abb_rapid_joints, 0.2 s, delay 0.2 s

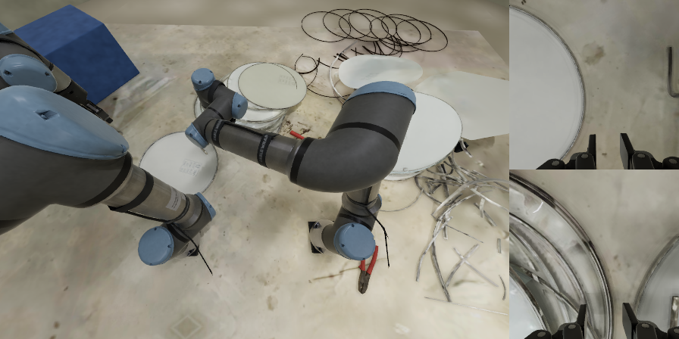R joints -34 -124 -79 -67 90 190, 502 170 112, 0 0 -100, -72 70 0, 36. L joints -45 -102 -92 -76 90 -105, 494 638 236, 0 0 -100, 50 86 0, 25. Camera 65 21 772, 34 -3 -94, -2 -100 2
T_ROB_R: MoveAbsJ [-34.4,-123.8,-79.1,-67.3,89.8,189.7], vmax, fine, tool0;
T_ROB_R: g_MoveTo 35.6;
T_ROB_L: MoveAbsJ [-44.9,-101.7,-92.1,-76.2,90.0,-105.1], vmax, fine, tool0;
T_ROB_L: g_MoveTo 25.4;

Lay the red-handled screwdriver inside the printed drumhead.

T_ROB_R: MoveAbsJ [-46.7,-113.9,-96.2,-59.7,90.0,172.8], vmax, fine, tool0;
T_ROB_R: g_MoveTo 40.9;
T_ROB_L: g_MoveTo 26.0;
